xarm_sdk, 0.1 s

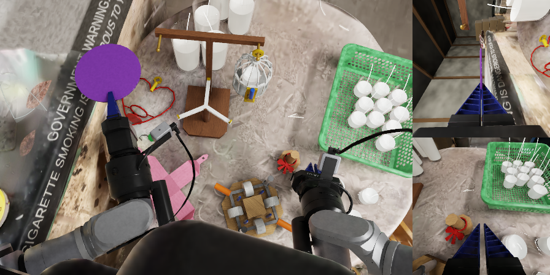R 415 -212 57, 77 4 -64, 6 -100 0, 11. L 388 297 248, 87 49 -1, -1 0 -100, 4. Camera 138 7 914, 30 9 -95, 27 -96 0
right.set_servo_cartesian([415.4, -212.1, 56.7, 179.9, -50.0, 3.3])
right.set_gripper_position(91)
left.set_servo_cartesian([388.4, 297.2, 248.0, -90.4, 0.3, -60.8])
left.set_gripper_position(35)

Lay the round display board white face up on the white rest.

right.set_servo_cartesian([415.4, -212.2, 56.8, 179.8, -50.0, 3.3])
right.set_gripper_position(86)
left.set_servo_cartesian([391.0, 280.3, 253.3, -93.4, -7.1, -61.7])
left.set_gripper_position(0)
